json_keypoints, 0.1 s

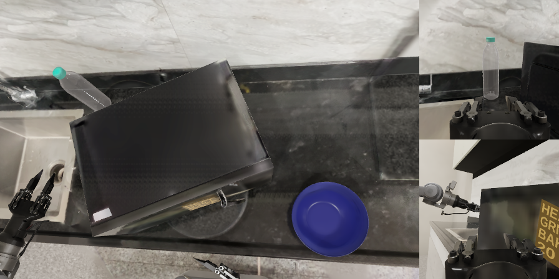R 359 -21 122, 45 88 12, 88 -46 10, 47. L 576 402 164, 95 -16 -26, -16 -99 -1, 39. Camera 476 -193 885, 27 18 -95, 5 -98 -17
{"right": {"points": [304.5, -126.8, 106.8, 329.4, -5.3, 118.4, 387.9, -36.2, 125.2]}, "left": {"points": [461.7, 420.5, 194.6, 571.3, 372.7, 163.8, 581.0, 430.6, 164.2]}}

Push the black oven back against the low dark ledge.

{"right": {"points": [311.6, -75.1, 140.5, 346.2, 42.4, 145.8, 387.7, 18.8, 160.9]}, "left": {"points": [422.1, 414.9, 167.9, 531.5, 365.2, 144.8, 542.2, 411.9, 144.7]}}
